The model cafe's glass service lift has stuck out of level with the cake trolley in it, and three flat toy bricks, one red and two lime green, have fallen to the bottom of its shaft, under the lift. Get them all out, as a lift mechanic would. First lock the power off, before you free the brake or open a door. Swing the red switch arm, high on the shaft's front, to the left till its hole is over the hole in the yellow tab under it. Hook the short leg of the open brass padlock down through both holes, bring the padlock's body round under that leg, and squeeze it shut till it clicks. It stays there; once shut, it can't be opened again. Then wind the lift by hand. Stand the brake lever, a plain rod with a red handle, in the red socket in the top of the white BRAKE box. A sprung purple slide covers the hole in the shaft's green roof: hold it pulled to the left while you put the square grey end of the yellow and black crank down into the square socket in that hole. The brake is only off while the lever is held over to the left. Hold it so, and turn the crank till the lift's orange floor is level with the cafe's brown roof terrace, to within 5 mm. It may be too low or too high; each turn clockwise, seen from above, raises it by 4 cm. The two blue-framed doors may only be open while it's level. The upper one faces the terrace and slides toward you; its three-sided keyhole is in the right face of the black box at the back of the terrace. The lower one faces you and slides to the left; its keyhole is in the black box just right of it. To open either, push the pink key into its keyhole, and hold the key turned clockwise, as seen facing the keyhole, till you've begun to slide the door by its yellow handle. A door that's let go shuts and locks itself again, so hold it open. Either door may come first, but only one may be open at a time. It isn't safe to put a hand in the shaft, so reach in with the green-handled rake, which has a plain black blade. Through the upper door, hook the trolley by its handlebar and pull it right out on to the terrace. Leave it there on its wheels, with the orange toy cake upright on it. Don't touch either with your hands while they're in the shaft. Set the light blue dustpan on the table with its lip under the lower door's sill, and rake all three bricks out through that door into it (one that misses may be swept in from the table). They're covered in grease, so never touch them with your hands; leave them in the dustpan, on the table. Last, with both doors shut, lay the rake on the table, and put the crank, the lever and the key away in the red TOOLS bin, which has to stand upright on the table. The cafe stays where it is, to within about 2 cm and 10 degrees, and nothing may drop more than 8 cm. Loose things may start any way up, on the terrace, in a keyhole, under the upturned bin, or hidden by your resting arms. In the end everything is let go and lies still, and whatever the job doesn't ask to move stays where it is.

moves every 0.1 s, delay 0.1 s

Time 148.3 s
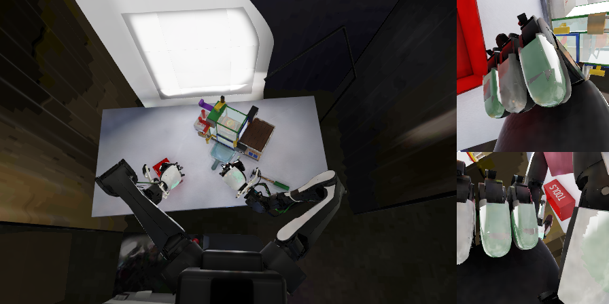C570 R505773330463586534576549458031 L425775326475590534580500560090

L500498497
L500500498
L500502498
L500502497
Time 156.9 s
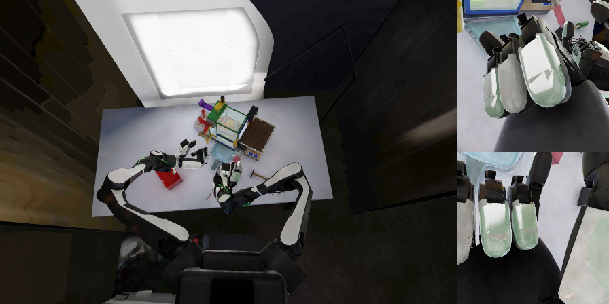C570 R507769333578524558545414474034 L466772359529551581586524454043

R490511507500496500505 L506506505502502502500
R490511508500496500505 L506506506502502502500
R490511508500497500505 L506506506
R490511508500497500506 L505505504
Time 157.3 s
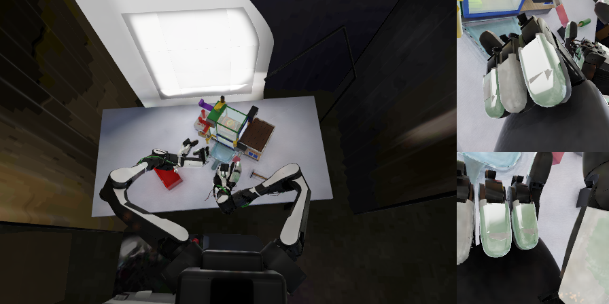C570 R507769333579520558542413473033 L469773360531549581585525453043

R491510508499496501506 L503504502
R491510507499496502506 L501503501
R495507507499498502506 L500502501
R503501502 L501502501
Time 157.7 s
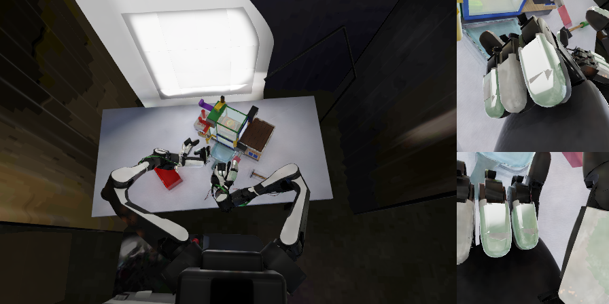C570 R503772335576521562544414476036 L469774361531549581584525453043

R502501500 L501502501
L500503500
L500503500
L500503500
L500503500
L500503500
L501503500
L501502500
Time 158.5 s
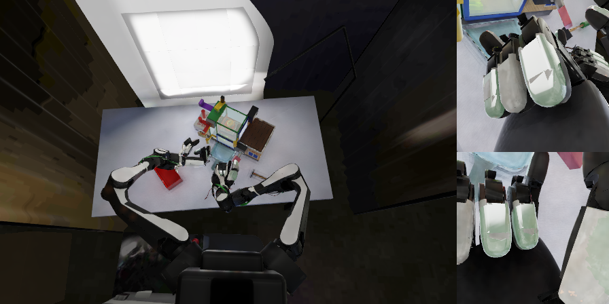C570 R504772336576521561544414475038 L470774361530549582585526453043

hold
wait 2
L503503504
L506506509501501500500
R504503504 L508507512
